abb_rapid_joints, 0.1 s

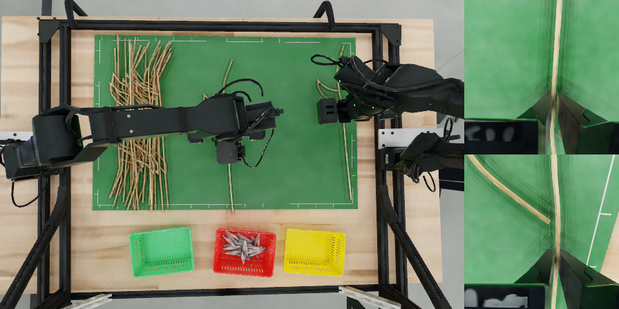R joints -42 82 35 -46 1 44, 121 -327 25, -2 -3 -100, 7 -100 3, 4. L joints 10 139 110 -59 0 97, 81 -6 20, 1 -5 -100, -4 100 -5, 4. Camera 0 0 703, 2 -3 -100, -1 -100 3
T_ROB_R: MoveAbsJ [-41.8,82.0,34.6,-45.5,0.6,44.1], vmax, fine, tool0;
T_ROB_R: g_MoveTo 3.9;
T_ROB_L: MoveAbsJ [10.2,138.6,110.4,-59.0,0.0,97.3], vmax, fine, tool0;
T_ROB_L: g_MoveTo 3.8;

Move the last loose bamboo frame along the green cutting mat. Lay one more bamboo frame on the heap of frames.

T_ROB_R: MoveAbsJ [-42.0,80.3,36.2,-48.5,0.6,43.9], vmax, fine, tool0;
T_ROB_R: g_MoveTo 0.0;
T_ROB_L: MoveAbsJ [10.2,137.6,111.7,-60.9,-0.1,97.0], vmax, fine, tool0;
T_ROB_L: g_MoveTo 0.0;
